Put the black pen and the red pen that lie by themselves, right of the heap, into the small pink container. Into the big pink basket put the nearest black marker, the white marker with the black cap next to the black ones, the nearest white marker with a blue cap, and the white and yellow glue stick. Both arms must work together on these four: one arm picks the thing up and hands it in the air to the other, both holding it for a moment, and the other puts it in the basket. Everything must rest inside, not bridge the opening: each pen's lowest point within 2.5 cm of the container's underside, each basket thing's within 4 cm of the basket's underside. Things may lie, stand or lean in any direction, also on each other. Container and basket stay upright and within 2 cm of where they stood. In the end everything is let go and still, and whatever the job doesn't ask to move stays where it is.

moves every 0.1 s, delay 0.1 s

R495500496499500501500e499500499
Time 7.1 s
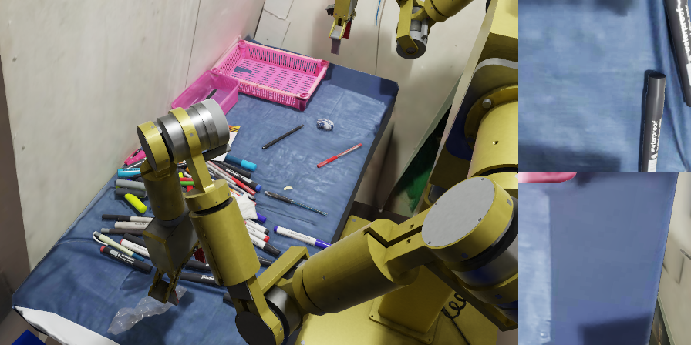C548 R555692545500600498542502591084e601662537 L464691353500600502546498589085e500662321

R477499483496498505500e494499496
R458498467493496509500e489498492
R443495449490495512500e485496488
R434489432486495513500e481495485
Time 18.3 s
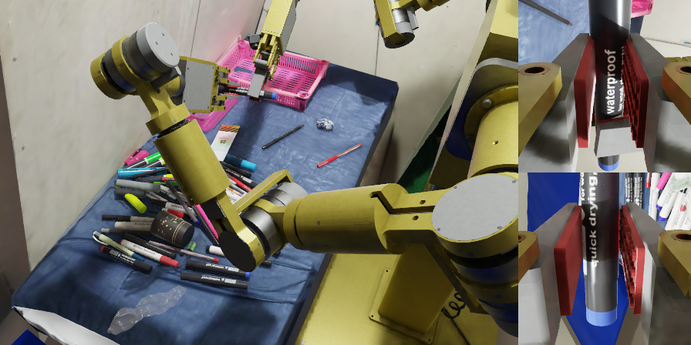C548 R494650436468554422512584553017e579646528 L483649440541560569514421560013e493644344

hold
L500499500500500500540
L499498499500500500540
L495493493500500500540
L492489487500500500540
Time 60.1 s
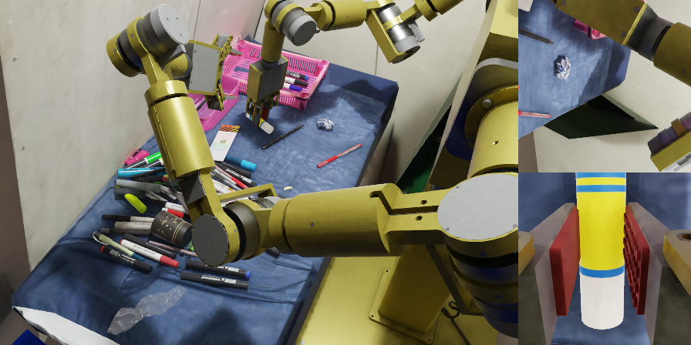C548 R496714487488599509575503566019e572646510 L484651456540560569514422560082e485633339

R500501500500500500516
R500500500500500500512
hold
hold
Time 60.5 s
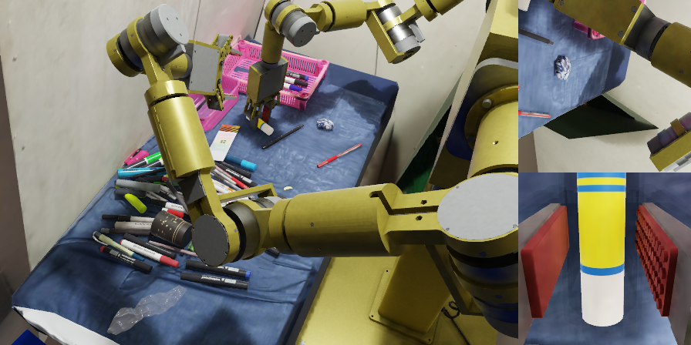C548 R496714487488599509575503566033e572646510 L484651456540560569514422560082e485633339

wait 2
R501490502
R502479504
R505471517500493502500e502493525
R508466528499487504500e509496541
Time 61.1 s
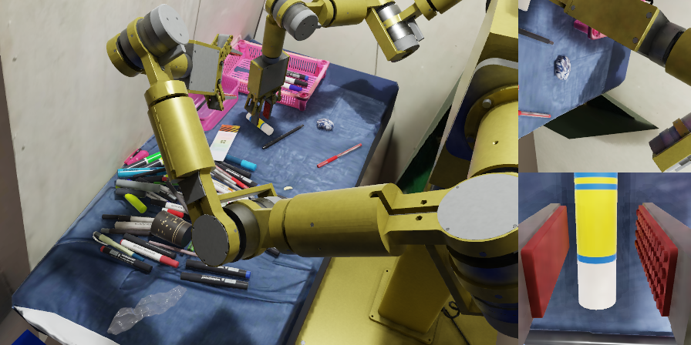C548 R497708488488599509573503568033e572645512 L484651456540560569514422560082e485633339

R508473528498487504534
R507483522498488503534
R503492512500494501524
R500498504500500500507
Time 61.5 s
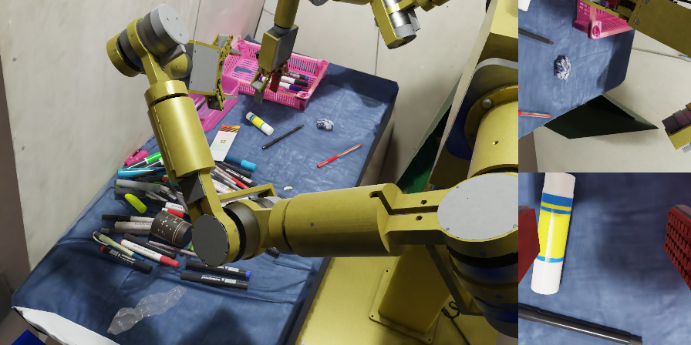C548 R500699498482598504559508580063e576644525 L484651456540560569514422560082e485633339

hold
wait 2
R500499502500499501500e502502501
R501498508499496501500e505507502
R501496515498493502500e509511503
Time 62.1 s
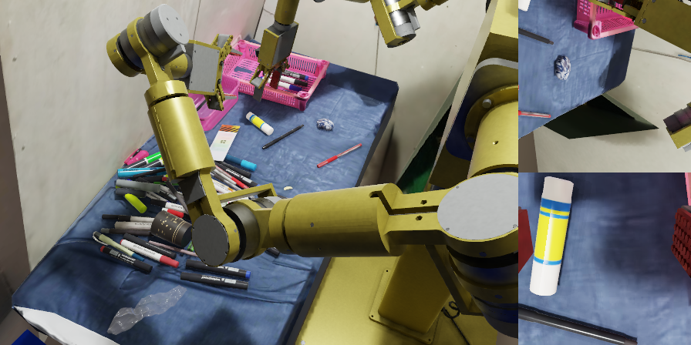C548 R500698499481598503558509581066e577645527 L484651456540560569514422560082e485633339

R503496523498493503500e513516504
R505497529499492503500e515518504
R507499532499492503500e516517503
R509500531499494503500e515516503
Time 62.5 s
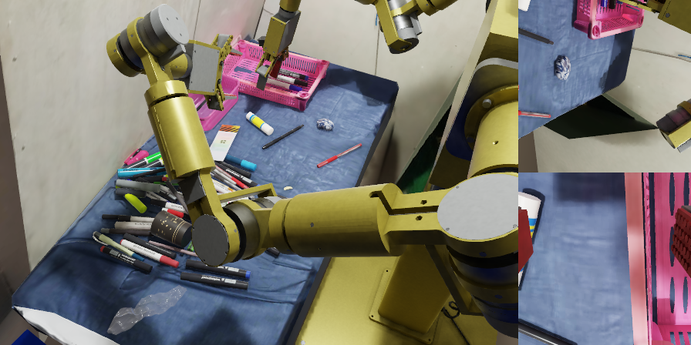C548 R501696510477597498546512588066e582651528 L484651456540560569514422560082e485633339

R509500527500496502500e513513502
R506501517e507507501
R502501506e503503500
hold
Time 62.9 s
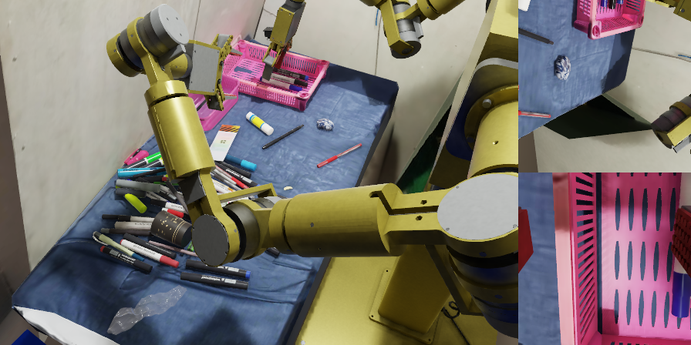C548 R504696519475597497541514590066e586655529 L484651456540560569514422560082e485633339

hold
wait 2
L502508504499501501500e501500504
L507530513495502505500e505502514
L513556523490503511500e511504525
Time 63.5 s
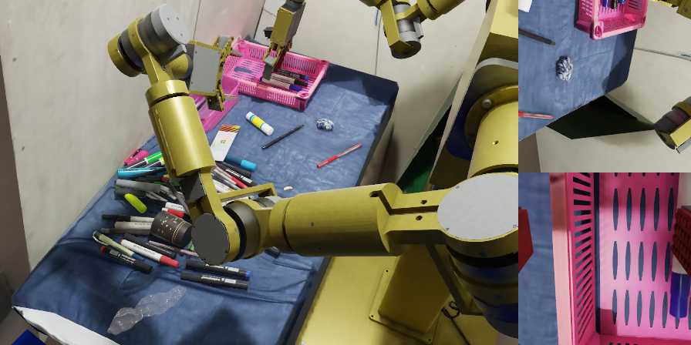C548 R504696519475597497541513590066e587655529 L485654457540562567517423561082e486633341

L519572528488506517500e516505533
L523577529488509521500e521505538
L523572529490511524500e524505539
L521559528492513525500e526503537
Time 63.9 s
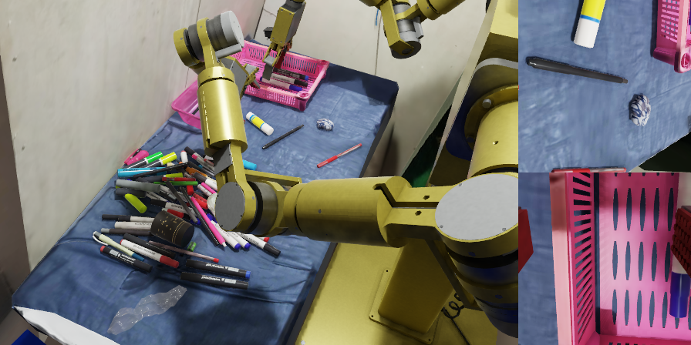C548 R504696519475597497541513590066e587655529 L491685469524582552542443570082e493635354

L518543525494513524500e525500534
L514526521497511519500e520500525
L509513513498507512500e513500515
L504505505499503504500e505499506
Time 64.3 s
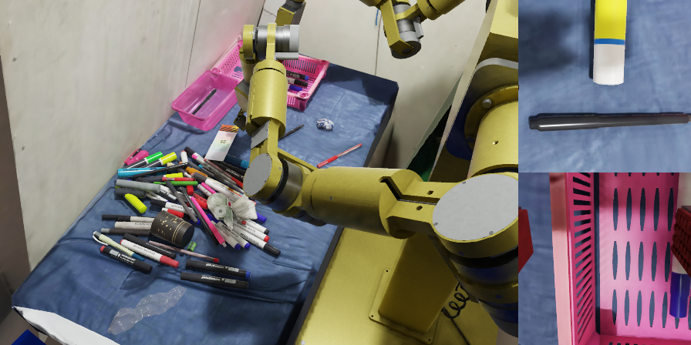C548 R504696519475597497541513590066e587655529 L497701479504590543569466564082e502635367

hold
hold
hold
hold
L502502499500500500460
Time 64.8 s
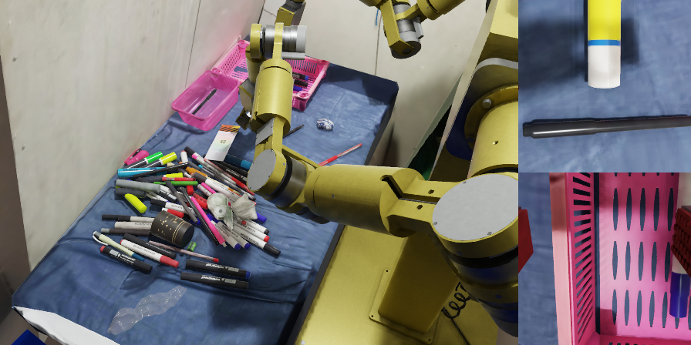C548 R504696519475597497541513590066e587655529 L498702480503591542571468563082e503635368

L503505498500500500460
L503507499500500500464
L503507499500500500483e509515500
L503507499e510516500
